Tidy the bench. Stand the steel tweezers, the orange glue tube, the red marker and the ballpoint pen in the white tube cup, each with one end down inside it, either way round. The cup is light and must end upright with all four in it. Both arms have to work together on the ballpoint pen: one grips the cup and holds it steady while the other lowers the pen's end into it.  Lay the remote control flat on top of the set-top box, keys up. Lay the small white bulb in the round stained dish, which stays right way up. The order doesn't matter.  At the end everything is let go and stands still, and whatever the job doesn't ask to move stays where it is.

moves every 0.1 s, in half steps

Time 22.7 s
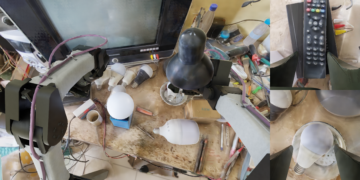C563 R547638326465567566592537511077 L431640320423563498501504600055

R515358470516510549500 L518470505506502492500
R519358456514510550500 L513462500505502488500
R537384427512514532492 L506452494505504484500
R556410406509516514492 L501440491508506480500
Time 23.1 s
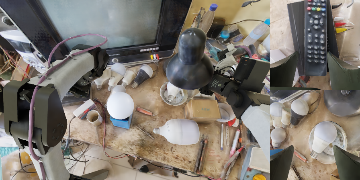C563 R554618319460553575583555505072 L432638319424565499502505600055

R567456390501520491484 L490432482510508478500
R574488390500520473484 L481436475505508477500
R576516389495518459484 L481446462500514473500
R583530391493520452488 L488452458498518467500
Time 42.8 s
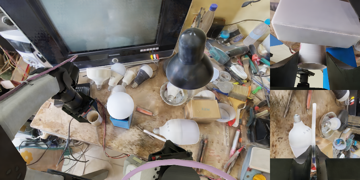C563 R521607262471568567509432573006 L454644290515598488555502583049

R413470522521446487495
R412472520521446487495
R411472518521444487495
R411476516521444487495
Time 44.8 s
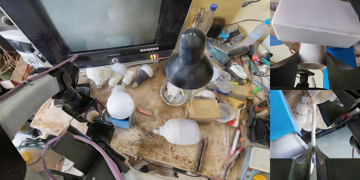C563 R471617285479576562409462516006 L454644290515598488555502583049

R466494530517502480495
R476482518513500494495
R480474509509496501495
R477474505506494506495
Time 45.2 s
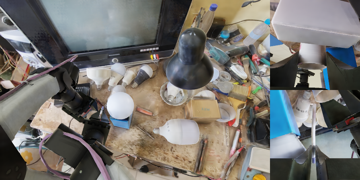C563 R470618288488574566406470517006 L454644290515598488555502583049

R475480502504494505495
R475482502502494508495
R477486501502494506495
R484496501499496504495
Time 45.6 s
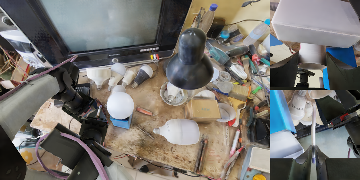C563 R468616289486573567406468515006 L454644290515598488555502583049

R487500500
R491502499
R495504497
R496502499
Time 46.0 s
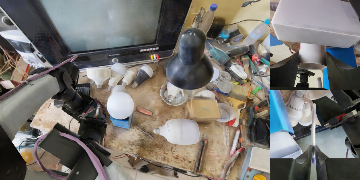C563 R467616289484573567407467514006 L454644290515598488555502583049

hold
hold
hold
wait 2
R494522502
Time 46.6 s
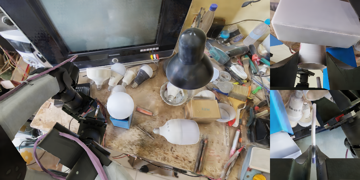C563 R467616289483573566407466514006 L454644290515598488555502583049

R488546502501502497495
R487566500
R496578495499504492495
R511562494499504490495
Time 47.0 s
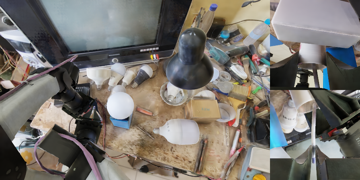C563 R461622290481572567407465512006 L454644290515598488555502583049

R517556494499506490495
R516548497499506492495
R513550496501506491495
R517552494499508492495
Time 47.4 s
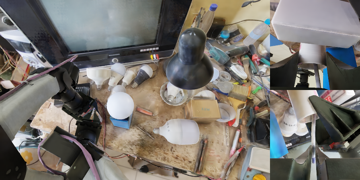C563 R460627290482572567407465512006 L454644290515598488555502583049

R519548494499508492495
R520542496500508494495
R520538496500506494495
R517538494500506494495
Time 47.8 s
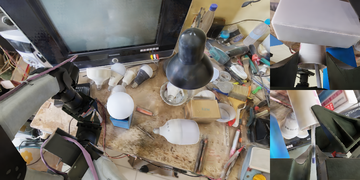C563 R460630290483571568407466512006 L454644290515598488555502583049

R517540494499506492495
R517536494498506494495
R519530494498506494495
R519524494498506494495
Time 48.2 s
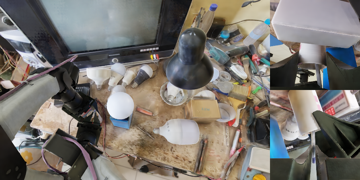C563 R459632290484571568407467513006 L454644290515598488555502583049

R519522494498504494495
R519522494498504494495
R519522494498504494495
R517518494499504496495
R512510498
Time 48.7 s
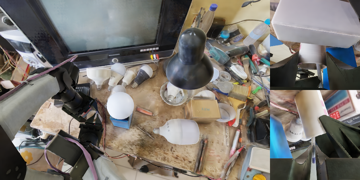C563 R461635289486572568406468514006 L454644290515598488555502583049

R506504500
hold
hold
R502500499502502499517
R502500499502500499517
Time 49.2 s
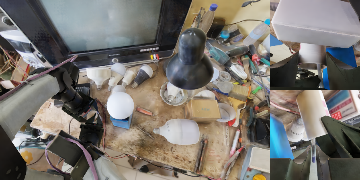C563 R462635289486572568406468515015 L454644290515598488555502583049

R502500499500500500513
hold
hold
hold
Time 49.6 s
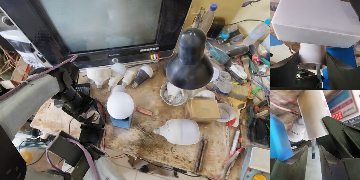C563 R462635289487572568406469515022 L454644290515598488555502583049

L500500500500500500520
L500500500500500500519
L500500500500500500514
hold
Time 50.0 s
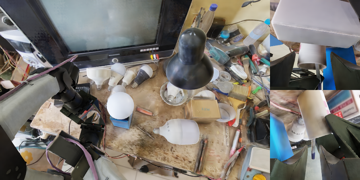C563 R462635289487572568406469515022 L454644290515598488555502583067

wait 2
R501492497
R504484494
R512476486493496504500 L498488501
R517466480489494512500 L495478504
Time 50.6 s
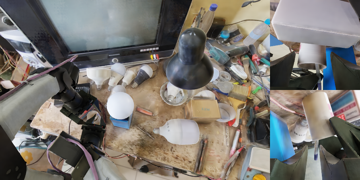C563 R463636288487574566405471515022 L454644290515598487555502583067

R525466473480488521500 L490464509504502501500
R527474468472486530500 L487450519509502501500
R531494467466484532500 L478444522514506506500
R529508461462480533500 L468438523519508506500
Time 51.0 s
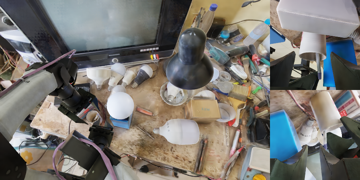C563 R469634283475580554409462515022 L453639290515598486556503583067

R526510456462480538500 L454436521525508511500
R520504451461478542500 L445436520530510514500
R522496451464482543500 L438434518533512519500
R524492450464486545500 L433434515532514521500
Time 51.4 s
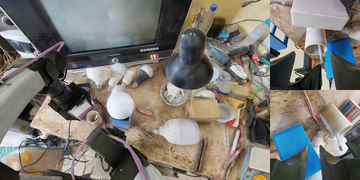C563 R476637276458583536416449518022 L447632292510599497559497580067

R531488454464494545500 L421428511534516527500
R538484460464502545500 L410422506538518532500
R541480472465514543505 L399414499538518538494
R544478480467522540505 L396408496539520544494
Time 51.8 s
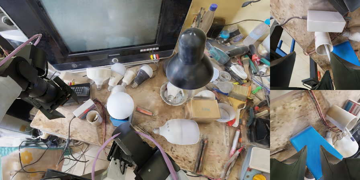C563 R485637271444579524427439531025 L435622293497599513565492575064

R545480490467530536500 L393406488536520547489
R545484496468534531500 L391406483535518550493
R542488499466536530500 L386408484536518552484
R540492500466536530500 L385410483534518552487
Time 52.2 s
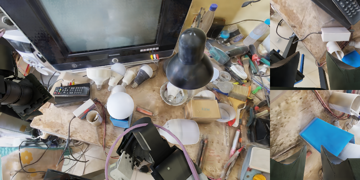C563 R493635272437574524444436552026 L420610291479592532572493569047

R534494502464534533500 L384416481531520551487
R528494502463530535500 L385422476528522548494
R520492502462526538506 L423448477516518535500
R513490502463522541506 L464476480502516520500
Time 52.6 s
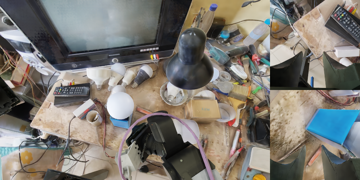C563 R499635274431569524464440572030 L404599289463580547577498564038

R507492502464518543500 L491496490499512509500
R504496499460514545500 L494498494500506506500
R504498499458512545500 L494498494
R504496499458510547500 L494496494
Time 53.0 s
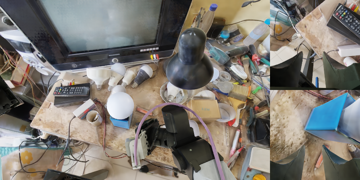C563 R502634277421558521484448584032 L404600289463580547580501561038

R505492503458510547500 L496494493
R508492504456508546500 L497494497
R511492513454512540500 L499496498
R512486525457514537500
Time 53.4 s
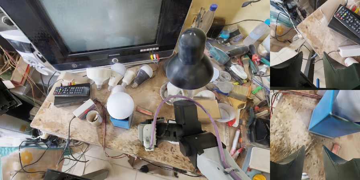C563 R505637278413547517500467594032 L403599288462579548580501560038

R515482541462518527500
R519484551464522518500
R522496554464526505500
R526506555463528495500
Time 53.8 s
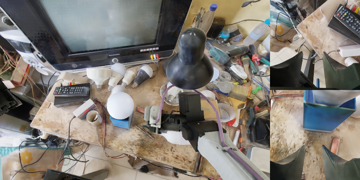C563 R508637284413545517513487598032 L403599288462579548580501560038

R531514555466532486500
R536520558470534478500
R539524555474534471500
R540526552474534466500
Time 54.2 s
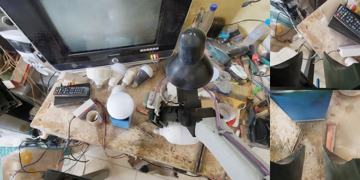C563 R512641291422559520527503596032 L403599288462579548580501560038

R539528548478532463500
R538530547481532462500
R527528539488526468500
R521522533491522473500
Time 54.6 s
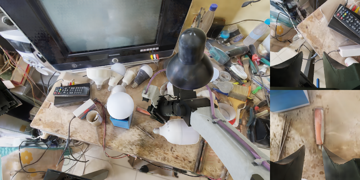C563 R518647295437574523541507591032 L403599288462579548580501560038

R514512523494514483500
R508502518499508490500
R501496516501504496500
R499492517
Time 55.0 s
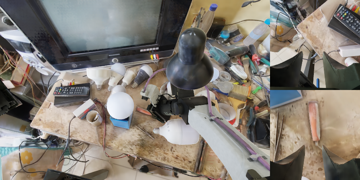C563 R520649296443579523545506589032 L403599288462579548580501560038

R497492516
R494492514
R495494510
R496498506
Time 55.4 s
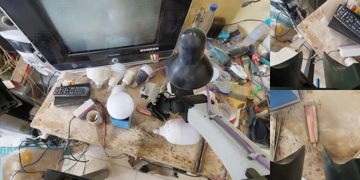C563 R519648298443578524546506589032 L403599288462579548580501560038

hold
hold
hold
hold
R495510504501500502507
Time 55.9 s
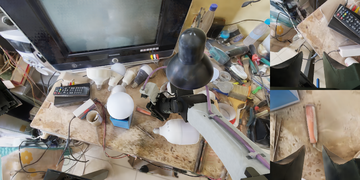C563 R519648298443578524546506589033 L403599288462579548580501560038

R491518505500500500507
R489524504
R489524499
R494522500
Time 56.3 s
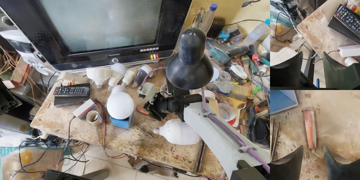C563 R517650299442578525545505589038 L403599288462579548580501560038

R497524497498502501500
R498526494
R499528490
R499528484
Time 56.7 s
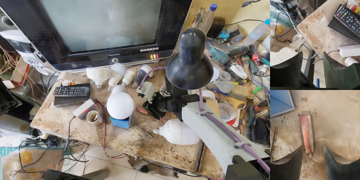C563 R516652301442577526546504589038 L403599288462579548580501560038

R502526480
R504524480495502497500
R505522482
R506520479495502497500
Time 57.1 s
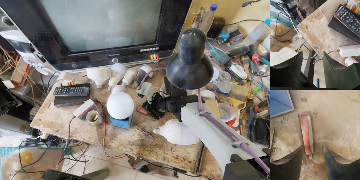C563 R516652301442577527546504589038 L403599288462579548580501560038

R506518479493502498500
R504512486
R502504493
R501504496
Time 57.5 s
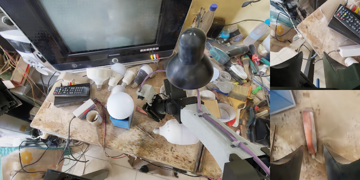C563 R516654299443578525547506588038 L403599288462579548580501560038

R501502496
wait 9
R501502497500500500492
R501502497500500500492
R501502497500500500484
R499502498498498501484
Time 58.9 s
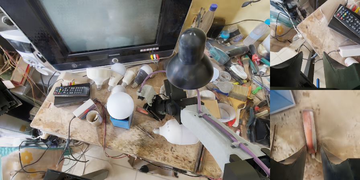C563 R516655299443578526547505588022 L403599288462579548580501560038

R499500498498498501484
R500500500500498500488
R499500503501500502489
R499500503501498502490
